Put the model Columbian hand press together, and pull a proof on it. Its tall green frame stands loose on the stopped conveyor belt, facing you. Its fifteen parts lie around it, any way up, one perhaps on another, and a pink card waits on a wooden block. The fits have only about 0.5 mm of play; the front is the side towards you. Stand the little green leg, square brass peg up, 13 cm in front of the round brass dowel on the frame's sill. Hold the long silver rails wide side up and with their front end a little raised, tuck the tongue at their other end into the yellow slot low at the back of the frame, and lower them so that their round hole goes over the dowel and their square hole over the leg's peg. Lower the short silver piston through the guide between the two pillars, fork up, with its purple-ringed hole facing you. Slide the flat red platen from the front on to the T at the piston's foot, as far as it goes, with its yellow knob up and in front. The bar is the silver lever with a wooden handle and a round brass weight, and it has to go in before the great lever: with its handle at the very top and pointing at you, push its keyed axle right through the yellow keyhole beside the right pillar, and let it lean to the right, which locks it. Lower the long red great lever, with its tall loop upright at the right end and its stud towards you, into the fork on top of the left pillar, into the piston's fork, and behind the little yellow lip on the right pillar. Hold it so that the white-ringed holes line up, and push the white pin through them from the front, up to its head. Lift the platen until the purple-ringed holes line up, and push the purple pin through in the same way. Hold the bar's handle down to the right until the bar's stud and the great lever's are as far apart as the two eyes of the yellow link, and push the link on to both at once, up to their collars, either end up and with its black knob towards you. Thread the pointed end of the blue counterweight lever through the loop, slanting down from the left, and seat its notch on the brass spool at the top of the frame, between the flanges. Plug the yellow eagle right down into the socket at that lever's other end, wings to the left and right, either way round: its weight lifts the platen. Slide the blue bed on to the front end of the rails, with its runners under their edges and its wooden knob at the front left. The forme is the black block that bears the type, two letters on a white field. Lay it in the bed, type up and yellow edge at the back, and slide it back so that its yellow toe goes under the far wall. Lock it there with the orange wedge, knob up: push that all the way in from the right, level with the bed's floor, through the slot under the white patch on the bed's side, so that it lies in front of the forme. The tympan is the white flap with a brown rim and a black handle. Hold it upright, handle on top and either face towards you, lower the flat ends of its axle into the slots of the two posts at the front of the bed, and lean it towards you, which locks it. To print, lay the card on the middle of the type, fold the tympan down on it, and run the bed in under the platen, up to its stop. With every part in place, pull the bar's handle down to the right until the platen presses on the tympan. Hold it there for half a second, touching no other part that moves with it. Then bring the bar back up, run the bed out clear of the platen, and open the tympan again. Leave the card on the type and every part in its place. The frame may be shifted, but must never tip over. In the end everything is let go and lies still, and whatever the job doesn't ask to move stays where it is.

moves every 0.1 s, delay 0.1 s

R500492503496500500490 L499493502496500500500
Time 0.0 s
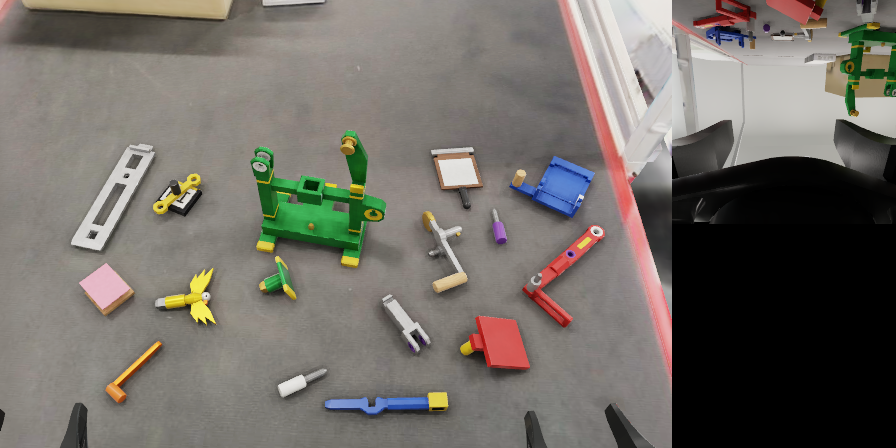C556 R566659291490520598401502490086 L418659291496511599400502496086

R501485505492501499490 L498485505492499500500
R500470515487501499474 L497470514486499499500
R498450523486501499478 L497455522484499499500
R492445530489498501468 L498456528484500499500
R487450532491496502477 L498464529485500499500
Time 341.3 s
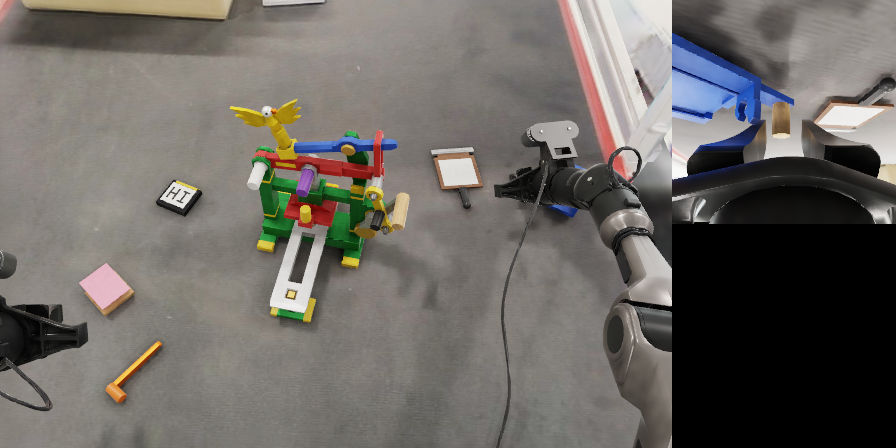C556 R580688398484576564403499476030 L418645313498575566400500498030

R499503508
R499502509500500501500
R498501510
R498500507
R498498504
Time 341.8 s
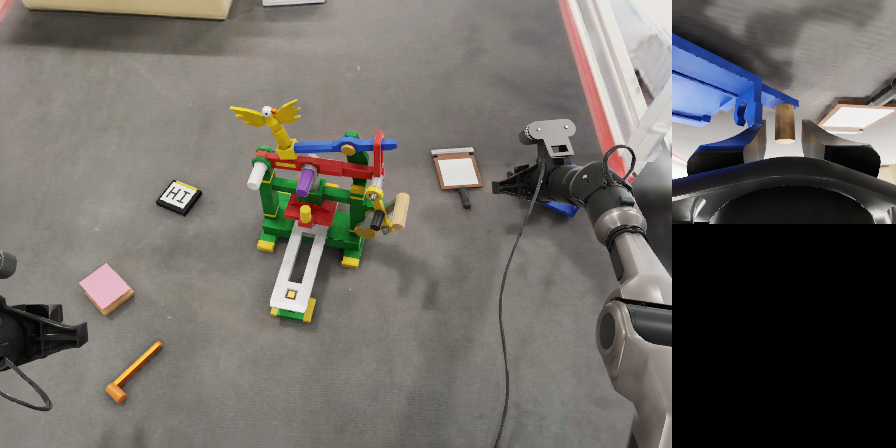C556 R580690401484575564403498477030 L418645313498575566400500498030

R498497501
R498497501
R498496501
R498496501
R498497501
R499498501
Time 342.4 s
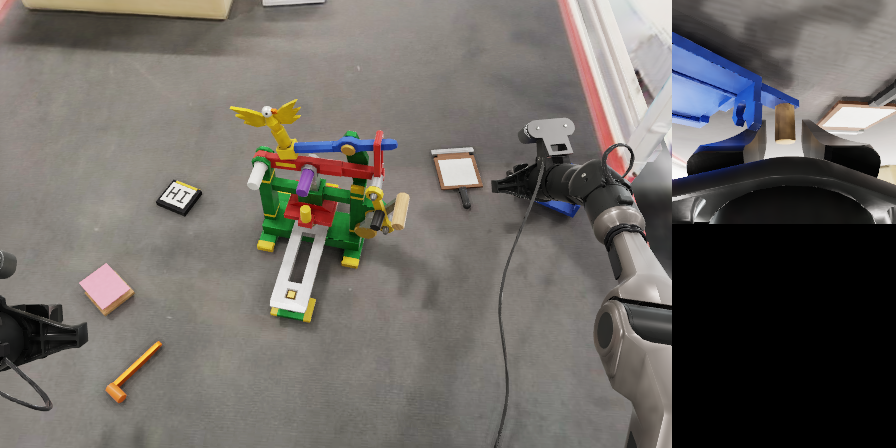C556 R580690401483576563403498477030 L418645313498575566400500498030

hold
hold
hold
hold
R500500500501500500471
R500500500501500500471
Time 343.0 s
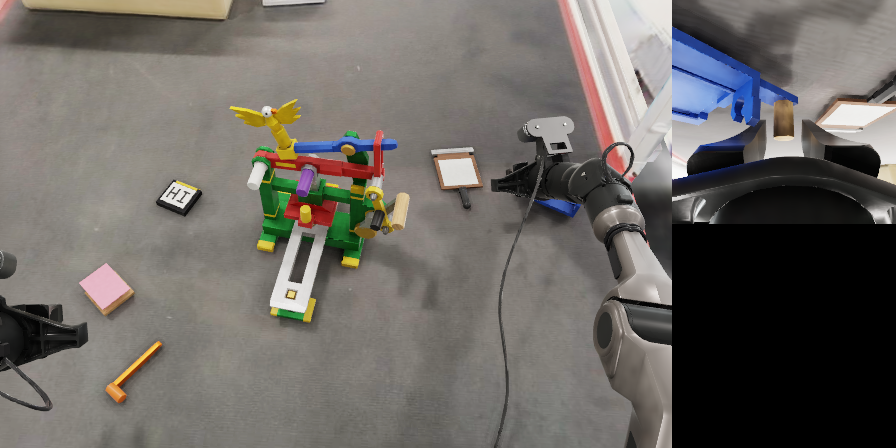C556 R580690402483575564403499476023 L418645313498575566400500498030

R501500500501500500485
R501500500500501500485
R501500500500501500485
hold
hold
hold
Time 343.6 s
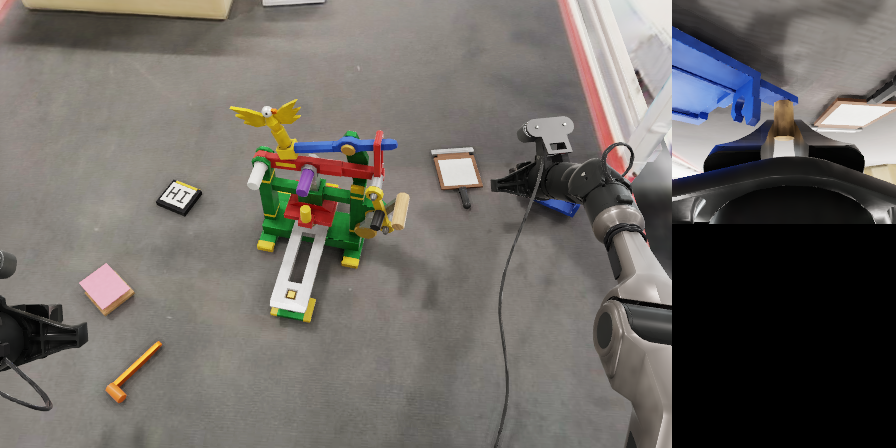C556 R580690402483575564403499476016 L418645313498575566400500498030

hold
R502484502503500499490
R503468505505499497490
R498458502505499497490
R493450499504499498490
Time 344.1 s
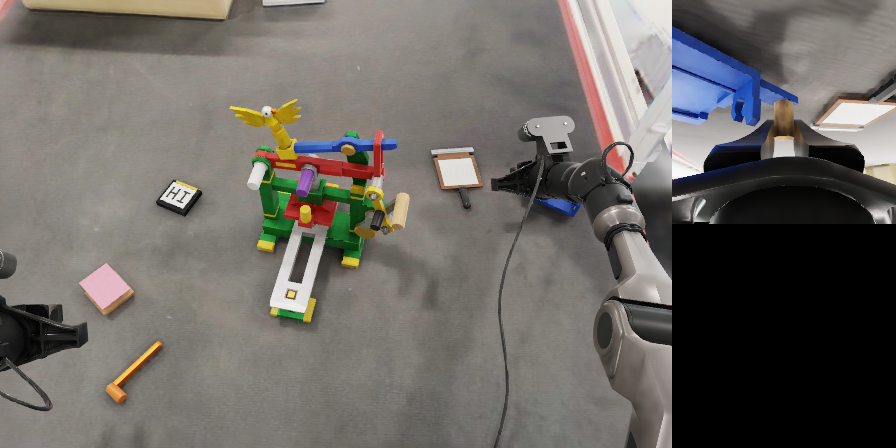C556 R580688402484575564403499477016 L418645313498575566400500498030

R481456490501499499490
R470467482499499500490
R467478479497499500490
R466484476496498500490
R468485474496499500490
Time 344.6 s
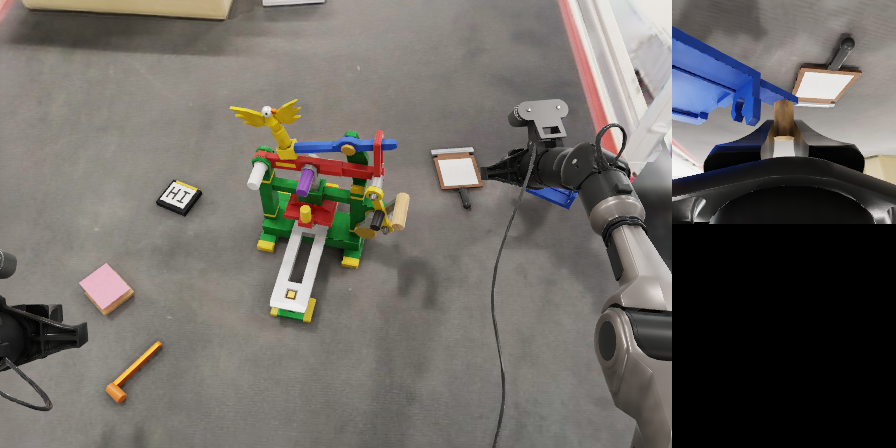C556 R571677396484577562403498477016 L418645313498575566400500498030

R471484474497499500490
R473483473497500499490
R473485472497499499490
R475487472497499499490
R476490469497499498490
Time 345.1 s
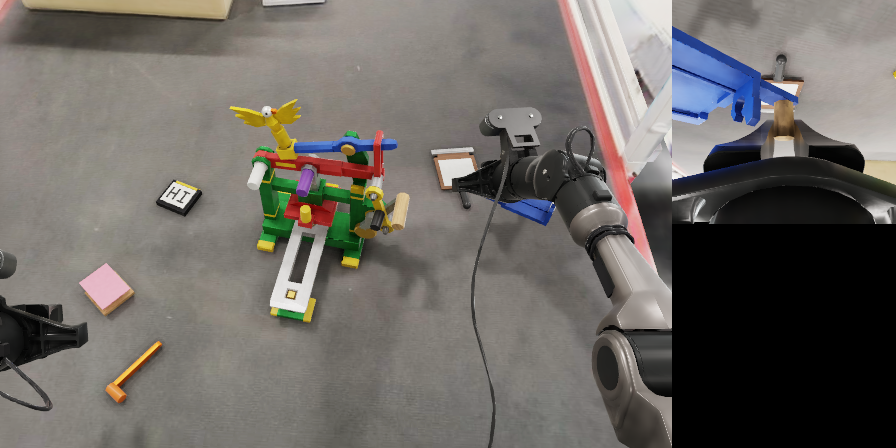C556 R558672384483581556403495477016 L418645313498575566400500498030

R477491467497500498490
R479493468497500498490
R481494467497500497490
R482496466497500497490
R484498465496500497490
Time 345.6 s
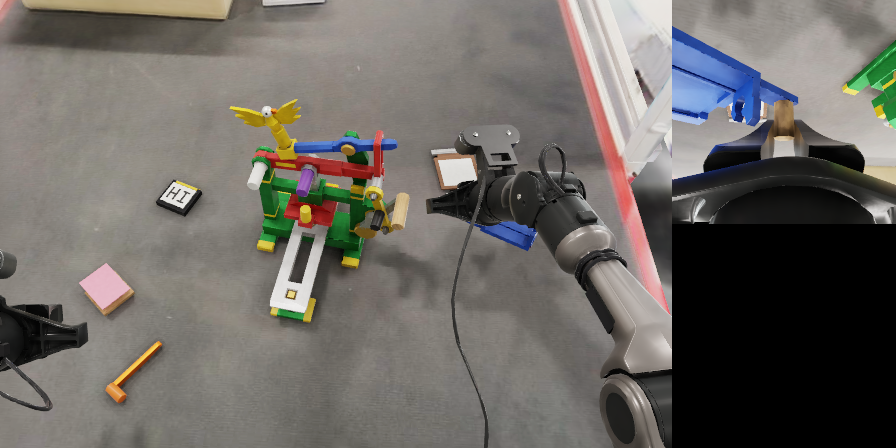C556 R547668368483584552403494479016 L418645313498575566400500498030

R481501466497499497490
R479503467498499496490
R481505473499499496490
R478509478499499496490
R474511480500499496490
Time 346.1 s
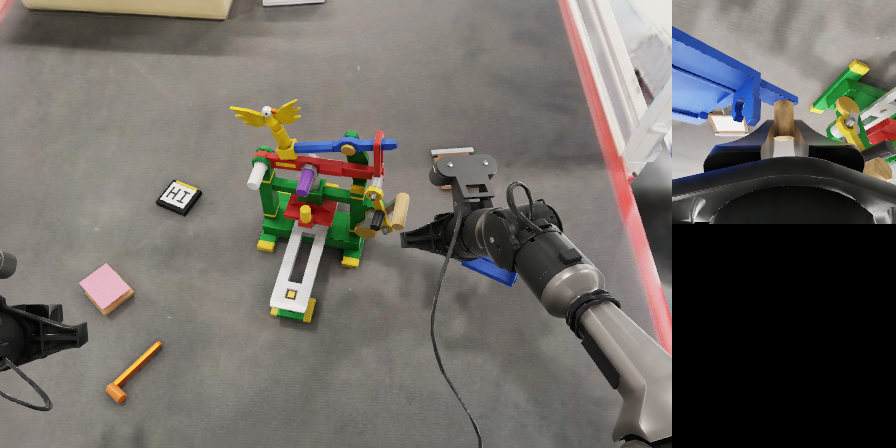C556 R538667355484586549402494479016 L418645313498575566400500498030

R474513482500499495490
R471517484500498495490
R470520486500498495490
R468522487501498495490
R477520493501498495490
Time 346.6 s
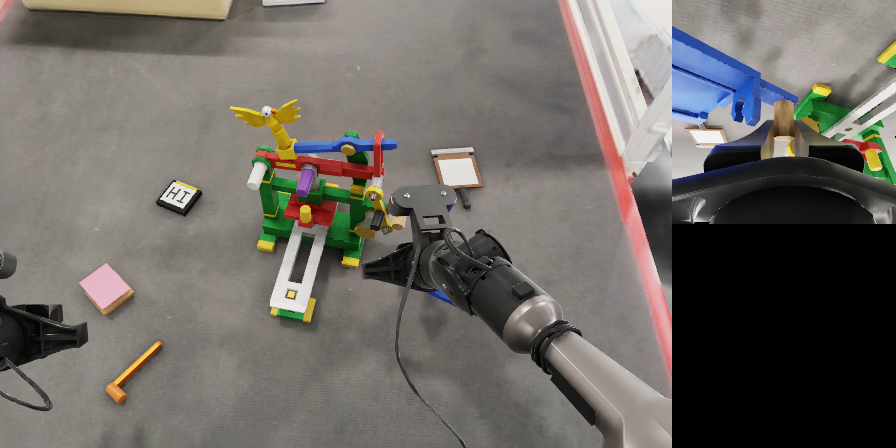C556 R525670345486587548402495480016 L418645313498575566400500498030

R477519491501497495490
R475520488501496494490
R470522484502496494490
R467522481502495494490
R468521480503495495490
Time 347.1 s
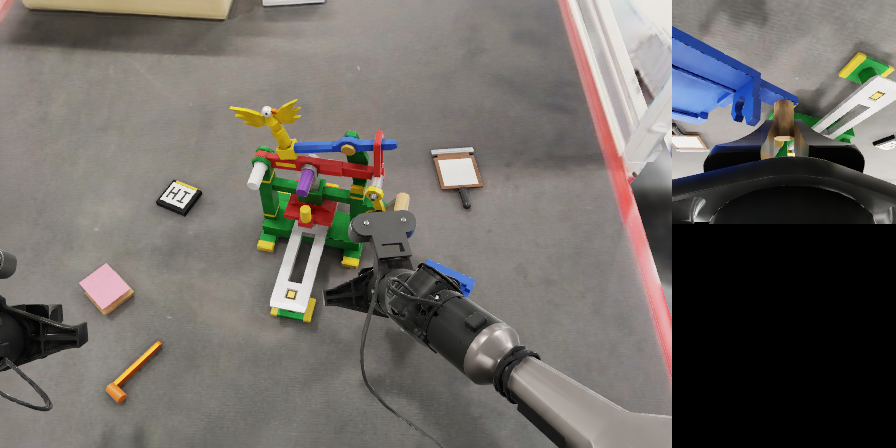C556 R512673338485585550402496478016 L418645313498575566400500498030

R469520480503495495490
R471520480504495495490
R472520479504495496490
R473520478504494496490
R474519477504494496490
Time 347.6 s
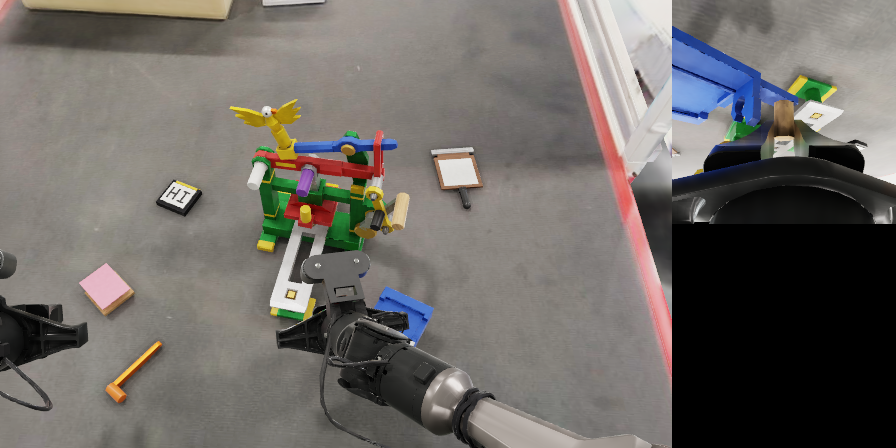C556 R498676327480583553404494474016 L418645313498575566400500498030

R475518476504494496490
R477518477504494495490
R474514480505493496490
R471511484506492496490
R470508487506492497490
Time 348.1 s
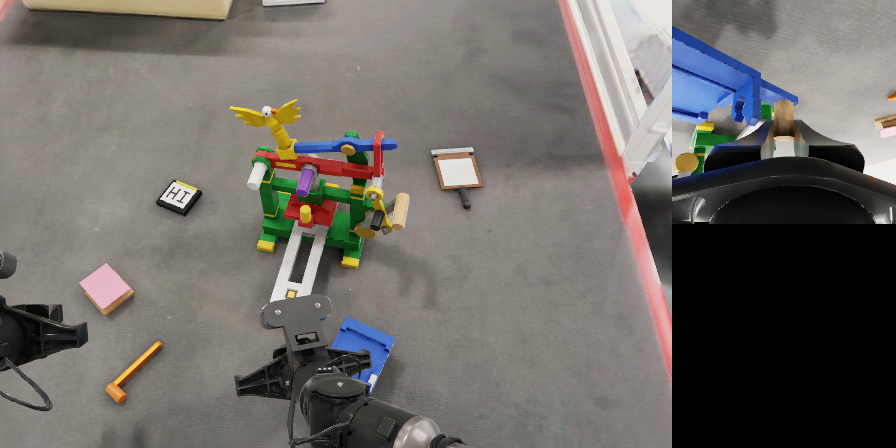C556 R484678315472580554406489467016 L418645313498575566400500498030

R466506493507491495490
R463504499508491494490
R465504503509491493490
R472505506509492492490
R478506509509493491490
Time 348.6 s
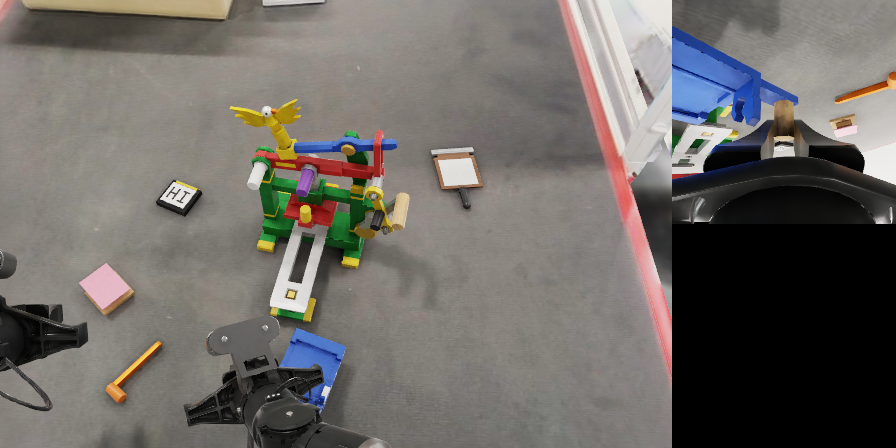C556 R467678309463576553411487456016 L418645313498575566400500498030

R483506510509493491490
R487506511508494491490
R490505511507495492490
R492505510507496492490
R493505509507497493490
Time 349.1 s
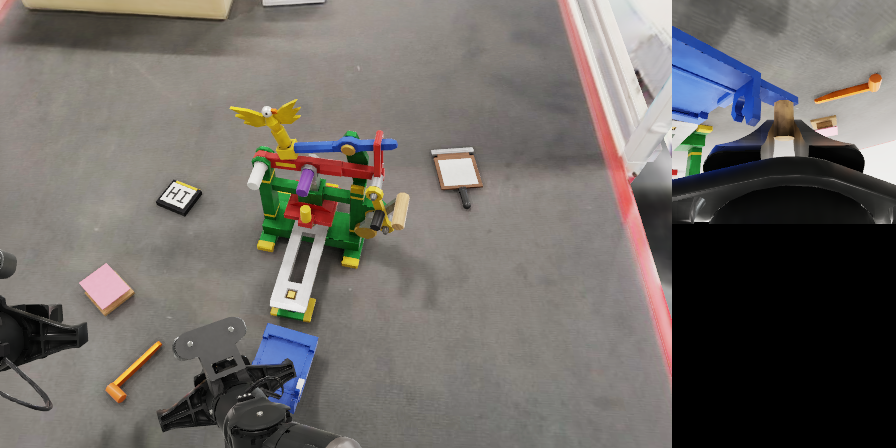C556 R460679310461575553414489451016 L418645313498575566400500498030

R494505509507497493490
R495504509507497493490
R495503510507497493490
R497503510507497493490
R500504510506498493490
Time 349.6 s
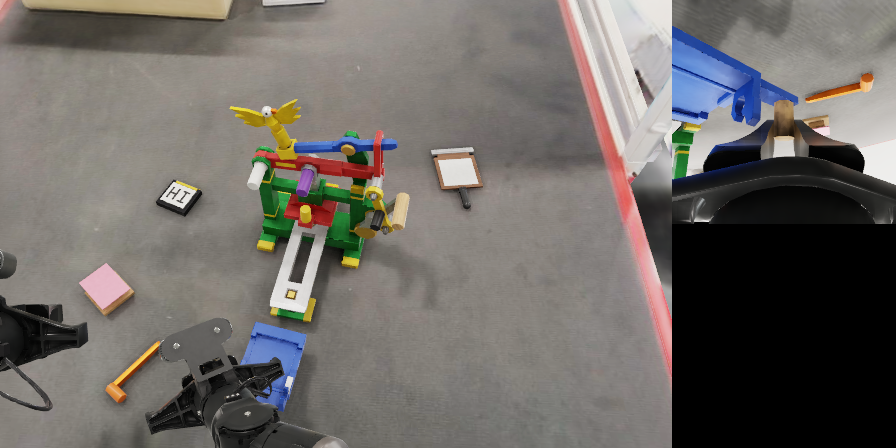C556 R457679310459575552415490448016 L418645313498575566400500498030

R502504509506499493490
R502504509506499493490
R503504509506499493490
R503503510506499493490
R503503509505499494490
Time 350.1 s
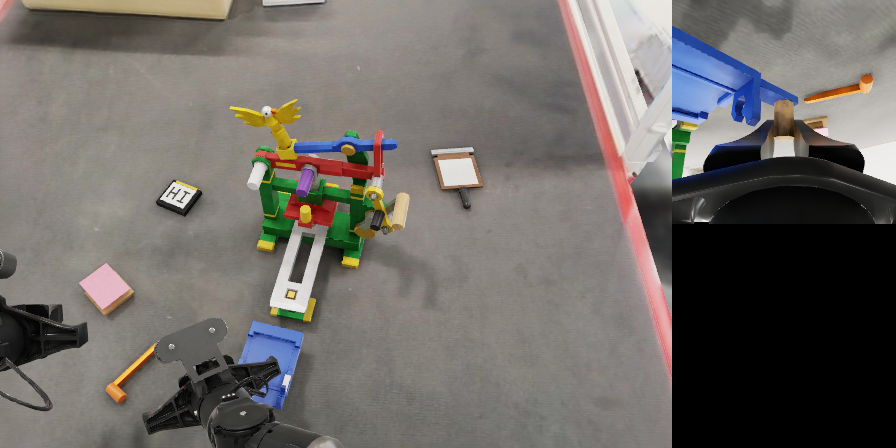C556 R456680310460575553415493447016 L418645313498575566400500498030

R502501506504499496490
R502500504
R501499502
hold
hold
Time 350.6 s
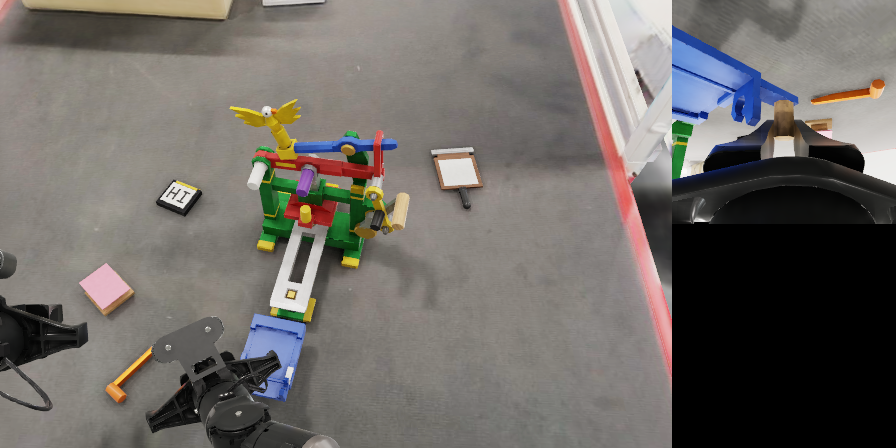C556 R457680312463575555416498446016 L418645313498575566400500498030

hold
R500500502498501502490
R499500503497501503490
R500500507497501503490
R500499510498500502490
R499499508
R499499507
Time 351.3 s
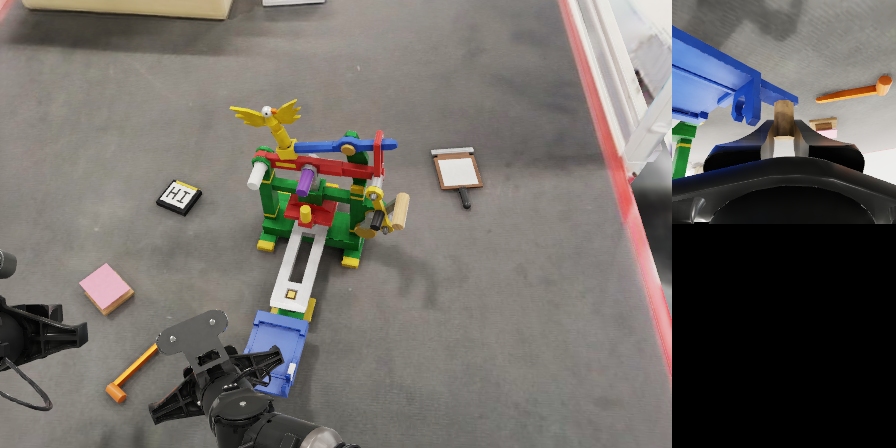C556 R457680314463575555415497447016 L418645313498575566400500498030

R498500506
R498500506
R499499506500499501490
R501499507501499500490
R500499505
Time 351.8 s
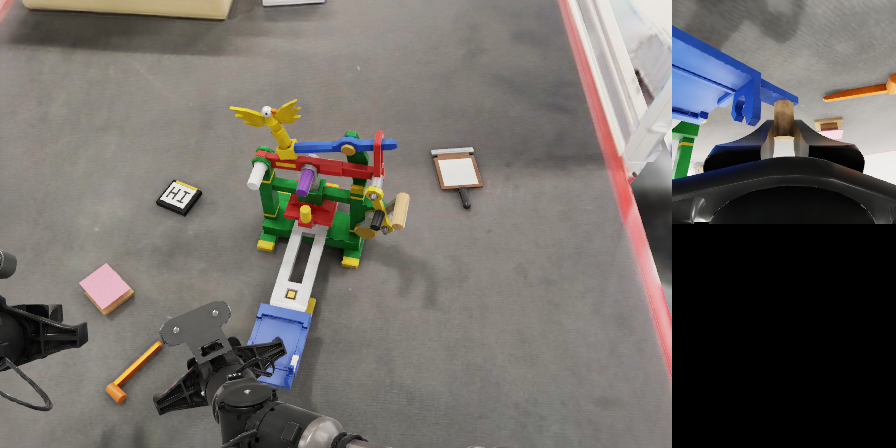C556 R458680317464575555415499447016 L418645313498575566400500498030

R499499504
R499499502
R498499502
R498499501
R498499501
R498498501
hold
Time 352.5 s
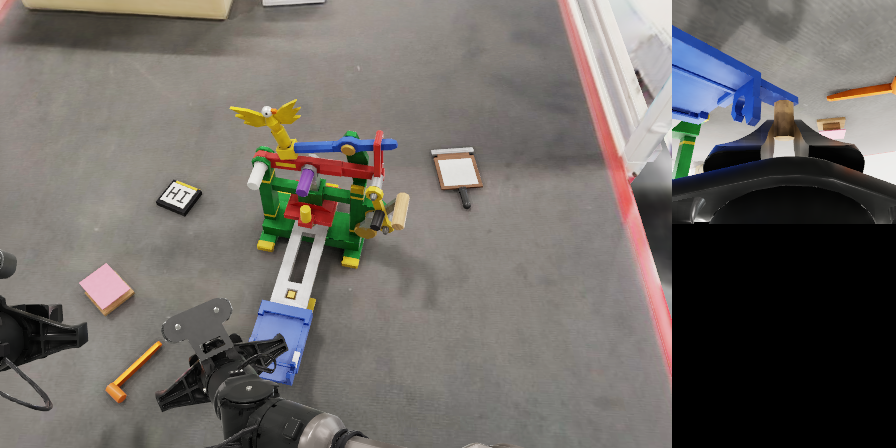C556 R458680318464575555415499447016 L418645313498575566400500498030

hold
hold
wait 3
R500501500
R500503501
R500504503499500499490
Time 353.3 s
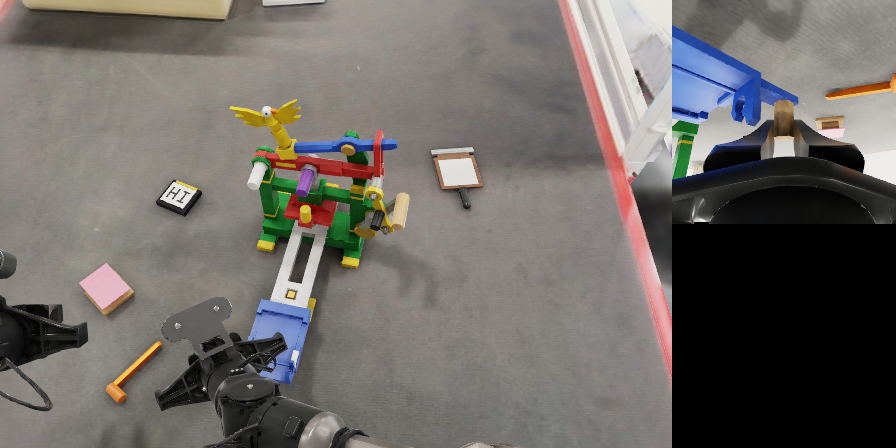C556 R458680318463575555416498446016 L418645313498575566400500498030

R501505504
R501504506
R501502507
R501501506
R501502507
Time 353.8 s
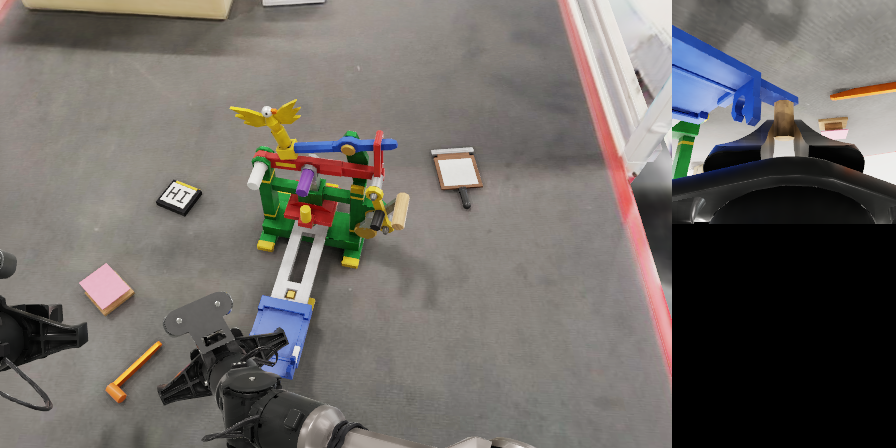C556 R459681320464575555416499446016 L418645313498575566400500498030

R500502507
R500501507
R500501507
R500500507
R500500506500500502490
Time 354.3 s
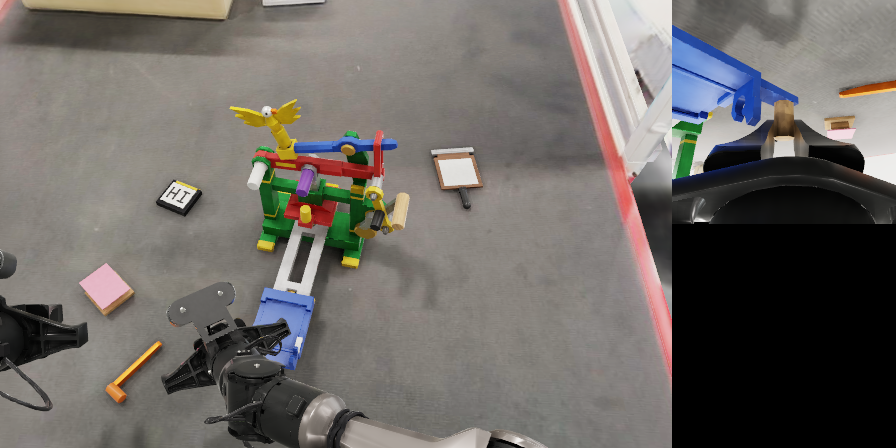C556 R459681324464576555416499446016 L418645313498575566400500498030

R499500506
R499500507
R499500507
R499500508
R499500507
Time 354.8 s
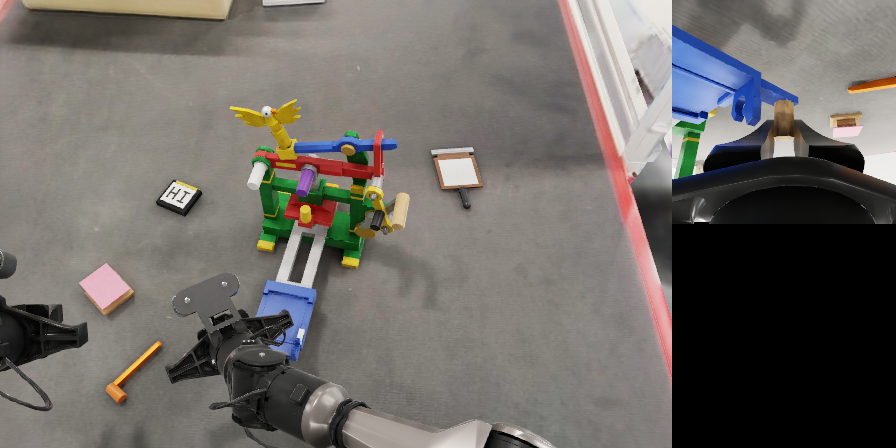C556 R460681327464575555416499446016 L418645313498575566400500498030

R499500506
R499500506
R500500507
R500501507
R501499507
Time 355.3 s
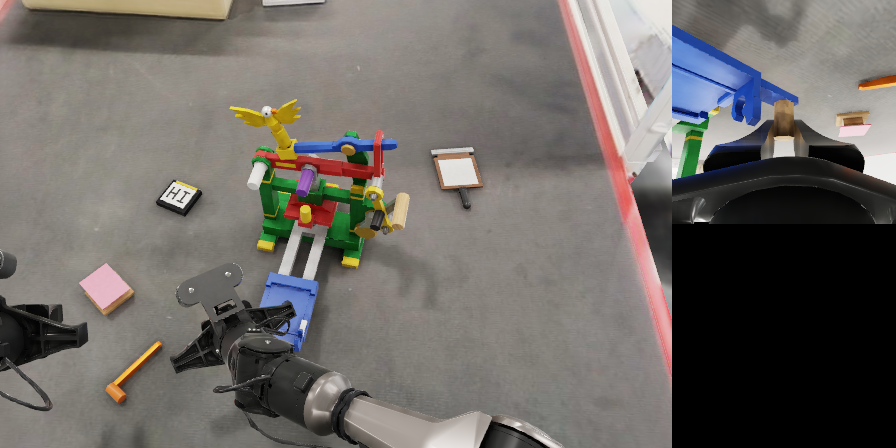C556 R461681330464575555416499446016 L418645313498575566400500498030

R501498506
R501497506500500501490
R501497505
R500498503
R500498502
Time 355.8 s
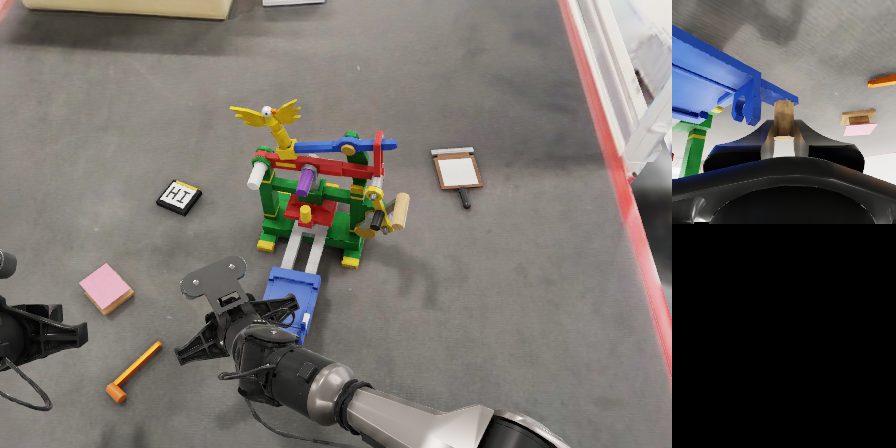C556 R461681332464575555416500446016 L418645313498575566400500498030

R500497502
R500498502
R500498501
R499498501
R499498500
R499498500
hold
